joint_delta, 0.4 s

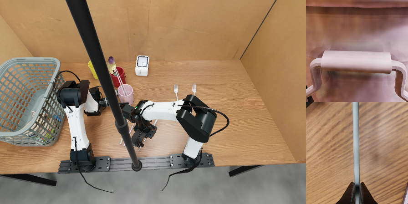R joints 59 94 56 -57 0 -89, 128 -37 58, -5 -7 -100, 53 85 -9, 4. L joints 1 133 45 62 70 25, 390 99 35, 32 -93 -14, -94 -33 2, 88. Camera -181 -49 852, 55 -3 -84, -4 -100 1

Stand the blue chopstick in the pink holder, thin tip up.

R500472547470499497496 L500500500500500500494
